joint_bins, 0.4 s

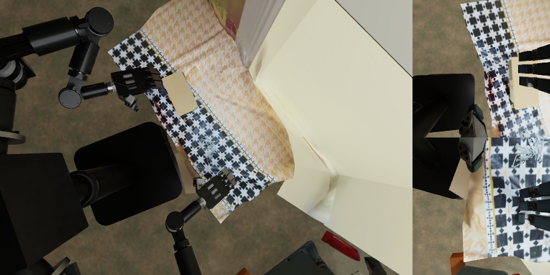R joints -26 58 -22 -94 -8 71 104, 456 -202 46, -41 -7 -91, -84 43 34, 114, tips -111 -42 144, -159 -169 123, -134 -192 125, -107 -211 122. L joints -158 -61 30 135 2 -126 64, 323 285 162, -37 -9 -92, 71 62 -34, 114, tips -113 42 144, -161 173 125, -135 195 125, -108 213 118. Camera 519 -35 1200, 2 4 -100, 93 -37 0

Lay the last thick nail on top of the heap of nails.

135 111 117 122 116 103 131 255 128 128 128 128 128 128 128 128 128 128 128 128 128 128 128 128 128 128 128 255 128 128 128 128 128 128 128 128 128 128 128 128
